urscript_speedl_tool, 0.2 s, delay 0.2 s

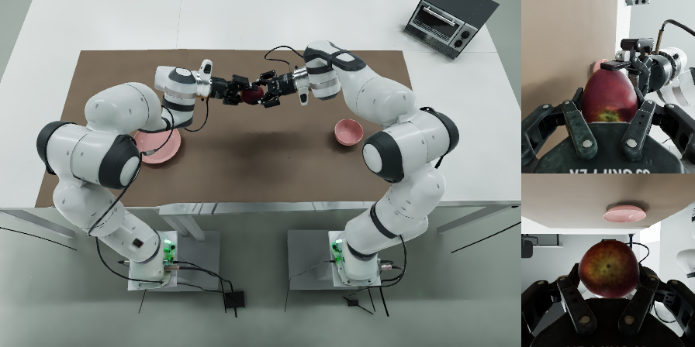R -14 935 722, -94 34 -7, 7 0 -100, 74. L -10 937 722, 93 35 9, 35 -94 3, 69. Camera 1156, 2 92 39, 100 -2 0

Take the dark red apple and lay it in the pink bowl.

speedl(in_tool([0.002, -0.003, -0.003, 0.00, 0.00, 0.00]), a=5) # right
rq_move(157) # right
speedl(in_tool([0.000, 0.000, 0.000, 0.03, 0.03, -0.04]), a=5) # left
rq_move(0) # left
